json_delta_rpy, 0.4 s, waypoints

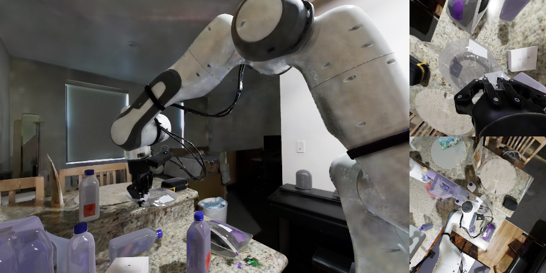R 624 127 178, 8 -14 -99, -57 81 -16, 25. Camera 30 398 406, 71 -71 1, -71 -71 -2

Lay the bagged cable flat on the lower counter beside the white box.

{"arm": {"position": {"x": -53.2, "y": -0.8, "z": -24.5}, "rotation": {"roll": 1.5, "pitch": -0.2, "yaw": -27.3}, "grip": 0.00}}
